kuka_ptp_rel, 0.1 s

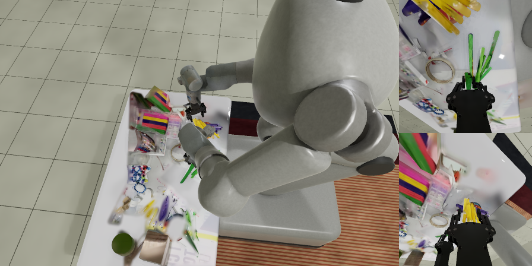R joints 0 -8 2 -74 72 31 -76, 299 -188 80, -7 -3 -100, -85 -52 7, 48. L joints -38 7 103 -53 7 26 -37, 289 19 21, 3 -10 -99, -90 43 -7, 20. Camera 215 500 1100, 5 -51 -86, -99 -11 0

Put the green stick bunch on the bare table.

R: GRIP(48.7)
L: PTP_REL {A1 -0.41, A2 1.03, A3 -0.02, A4 -2.22, A5 0.03, A6 1.08, A7 -0.23}
L: GRIP(0.0)
